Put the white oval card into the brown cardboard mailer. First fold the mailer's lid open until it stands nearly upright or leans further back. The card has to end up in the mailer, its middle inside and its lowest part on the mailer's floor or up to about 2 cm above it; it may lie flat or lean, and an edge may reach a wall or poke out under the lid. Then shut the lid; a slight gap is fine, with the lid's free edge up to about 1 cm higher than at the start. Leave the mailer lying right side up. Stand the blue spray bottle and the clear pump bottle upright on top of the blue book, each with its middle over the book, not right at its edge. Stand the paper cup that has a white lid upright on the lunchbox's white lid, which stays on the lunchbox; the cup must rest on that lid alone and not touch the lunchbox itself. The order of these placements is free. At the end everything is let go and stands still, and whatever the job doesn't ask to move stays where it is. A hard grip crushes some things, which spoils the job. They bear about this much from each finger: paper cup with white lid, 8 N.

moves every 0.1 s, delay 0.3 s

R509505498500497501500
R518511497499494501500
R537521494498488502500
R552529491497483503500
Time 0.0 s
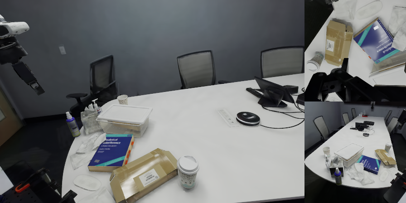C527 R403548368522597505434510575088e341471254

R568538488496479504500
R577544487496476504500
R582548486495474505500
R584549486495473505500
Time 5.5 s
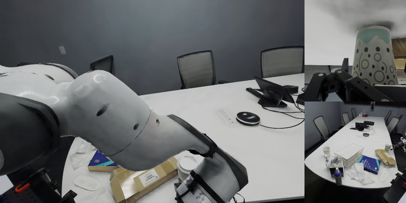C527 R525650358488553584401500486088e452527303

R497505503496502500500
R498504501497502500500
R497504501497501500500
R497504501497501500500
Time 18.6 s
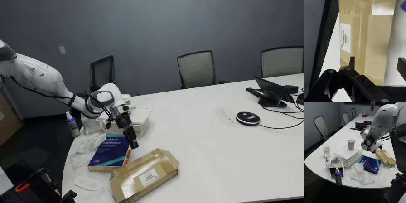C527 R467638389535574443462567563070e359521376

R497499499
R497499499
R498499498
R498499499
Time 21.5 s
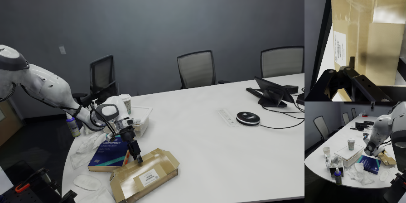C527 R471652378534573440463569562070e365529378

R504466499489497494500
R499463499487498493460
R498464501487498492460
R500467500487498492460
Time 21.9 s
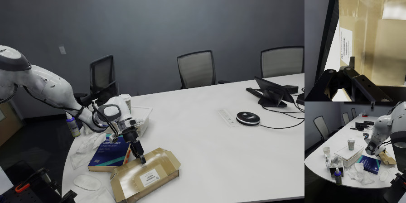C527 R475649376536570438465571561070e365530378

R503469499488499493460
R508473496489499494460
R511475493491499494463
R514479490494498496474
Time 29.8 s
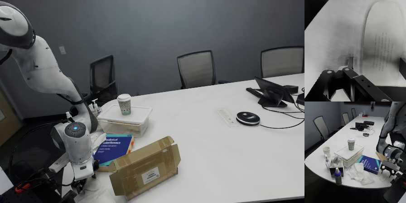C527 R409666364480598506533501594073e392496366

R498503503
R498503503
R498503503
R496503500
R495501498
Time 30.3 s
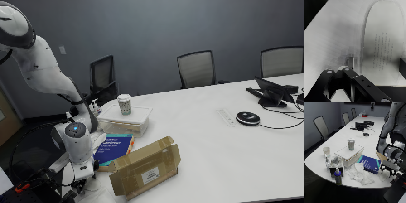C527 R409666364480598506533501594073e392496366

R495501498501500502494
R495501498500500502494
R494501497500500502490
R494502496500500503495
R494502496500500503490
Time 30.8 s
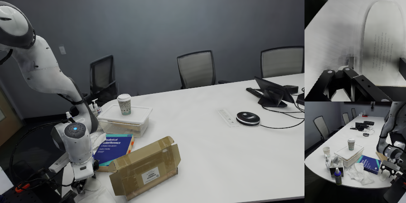C527 R409665365480598507534500594069e392496366

R494502496500500503495
R494502496500500503460
R494501497500500503460
R496500499500500502460
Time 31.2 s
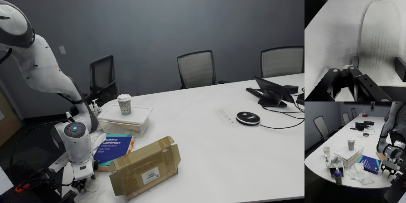C527 R409665365480598507534500594059e392495365

R497498501501500502460
R497491501
R497485502
R497475502
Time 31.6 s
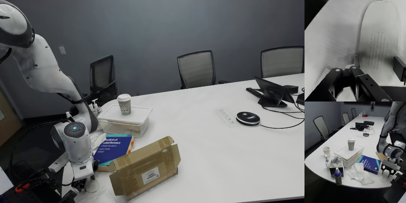C527 R409665365480598507534500594056e392495365

R497467501
R496458500
R496452498
R496455497
R495460496
R495471495
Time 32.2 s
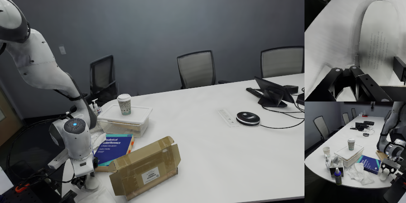C527 R409660366480598508532499595056e392490362

R495481494
R496489494
R496494494
R500500500500500500490
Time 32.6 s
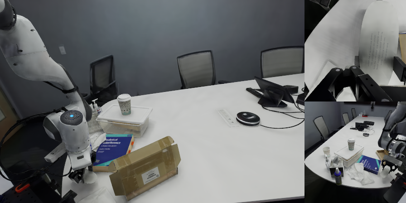C527 R409652367479597509533498595056e391483357

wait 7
R504490501500497500490
R507481503500494500490
R518465507500488500490
R527451512500486500490
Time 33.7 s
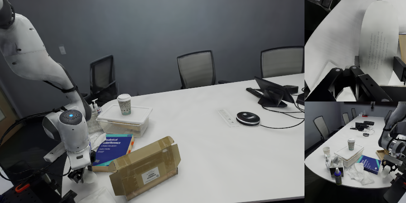C527 R409652366479597509532498595056e391482356

R541442518500481500490
R548438522501478501490
R554447525500476503490
R558457528499476503490
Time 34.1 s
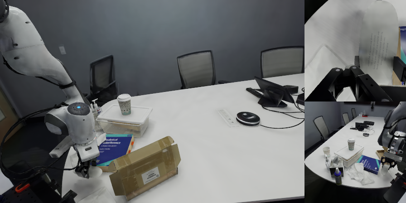C527 R417646370480598505518499598056e392478352

R564469530498476503490
R568478531497476502490
R568486528496476502490
R569491524495476502490
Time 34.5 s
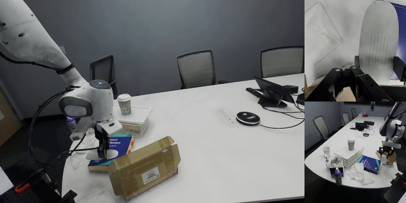C527 R437631379479598503491495599056e393472344

R563496512495478502490
R557498502495479502490
R548500485495485502490
R542500472495491502490
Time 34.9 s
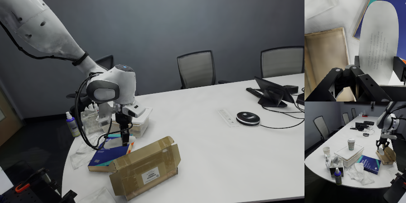C527 R457624389480598499468494595056e399475346

R531499464495495502490
R522498461495497502490
R515497462495498502490
R511497464495498502490
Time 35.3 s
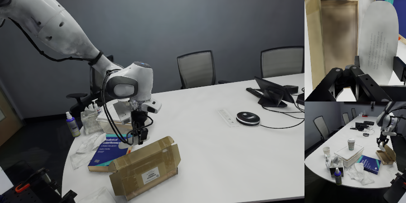C527 R473623387480598496456495590056e406481348

R509497464496498502490
R508498463496498502490
R508498461496499502490
R507498460496499502490
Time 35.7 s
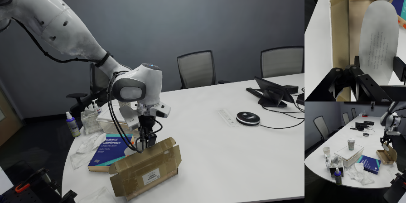C527 R481623377481598495455496589056e410481346

R507497460496499502490
R506497460496498502490
R504497465496498502490
R501497470496498502490
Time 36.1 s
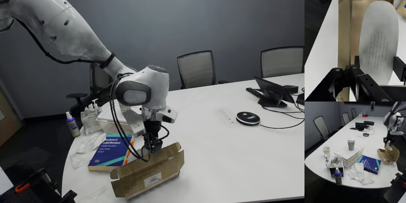C527 R486624368481598495456496589056e413481343

R497497480496499502490
R494497487496499502490
R487498501496499502490
R482500512496498502490
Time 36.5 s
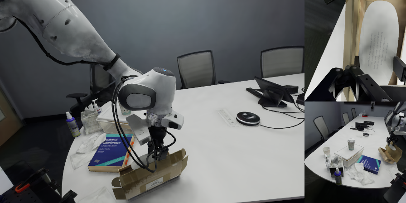C527 R490624360481598495455496589056e415482341

R475502525496498502490
R471503535496499502490
R473503532496501501490
R479502525495502501490
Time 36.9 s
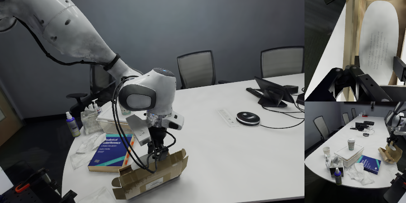C527 R489624361480598495454496589056e415482341

R487501513495502500490
R493501503496502500490
R496501498496502500490
R497500496496502500490
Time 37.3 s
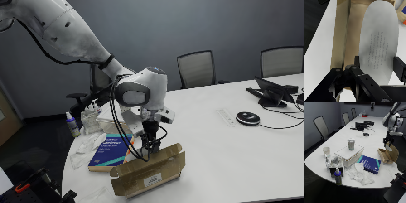C527 R482625371479598494452495588056e413482344

R498500496496502500490
R497500496496502500490
R498500496496502500490
R497500497496501500490
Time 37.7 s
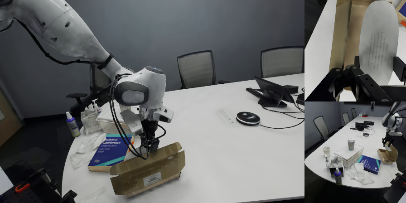C527 R482625372479598494453495588056e412482344

R497500498
R498499499
R499499499
R499499498
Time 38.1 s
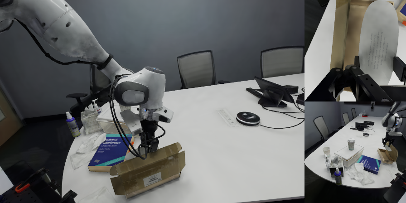C527 R481625372480598492454497589056e412482344

R500499498
hold
hold
hold
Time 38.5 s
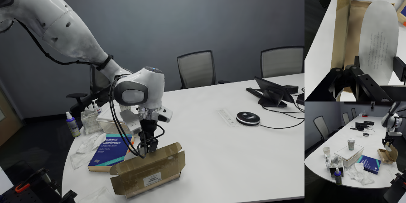C527 R481625372480597491454499589056e411482345

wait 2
R496499510
R493500518
R488500527
R486501532
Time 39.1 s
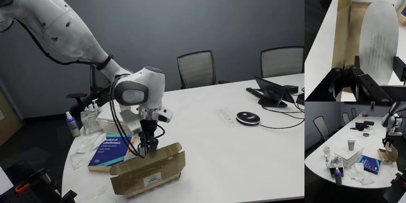C527 R481625371479597491454499589056e411482345

R483502534
R481502533
R473503530
R465503529
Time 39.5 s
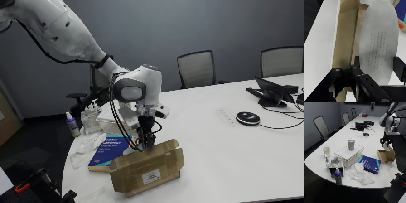C527 R478625378479597491453499588056e409482347

R450506514501510500490
R437510499501519500490
R425513481502528499490
R416512469503533499490
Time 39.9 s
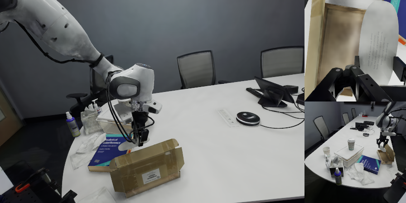C527 R470625388479597490454499589056e406482349

R411509462503535498490
R408506458503536498490
R409505457502536498490
R412504456501536497490
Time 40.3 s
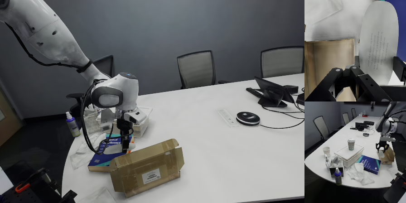C527 R450632384476597494477500597056e401479349

R426507460500534497490
R439510463500531497490
R461522470500520497490
R478534475500510496490
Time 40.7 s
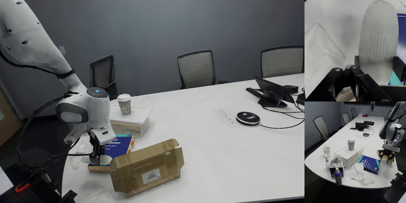C527 R423638375475597504513499599056e396473345

R494545480499504496490
R502552485498501497490
R507552488497500497490
R507549490497500497490
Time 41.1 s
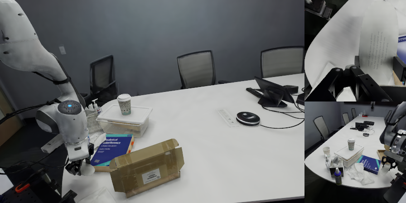C527 R408644369477597511534497594056e396476348

R506541491498500497490
R505533491498500497490
R505521492
R504511492
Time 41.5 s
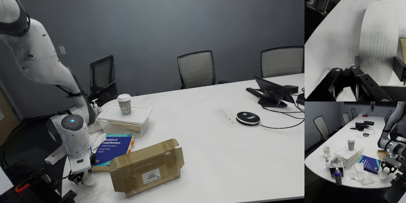C527 R407657367477597511535498594056e401487356

R503504493499499498516
R502500492499499498516
R501488492499499498516
R501478491499499498510
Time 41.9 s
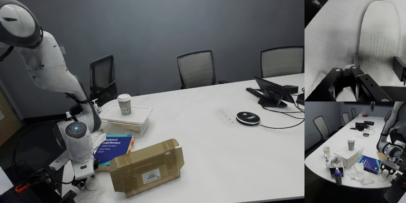C527 R408664367478597510535498594056e403494360

R500457491
R500438490
R503425492
R505420493
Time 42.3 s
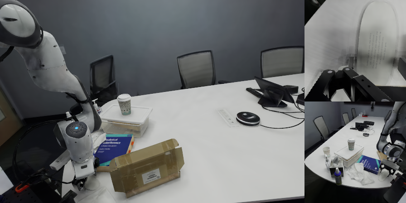C527 R409663368478597511535498594072e402492359

R513430495497510496460
R520443495495518493460
R528458497493527490460
R534469500491533487460
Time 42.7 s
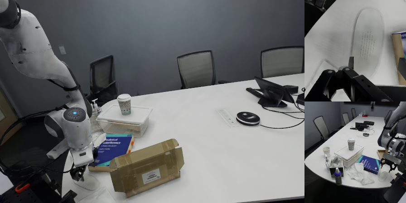C527 R411648369478597510534498594070e399480351

R539477504489537486460
R540482508489537486461
R530487506492528488472
R534488509493530487481
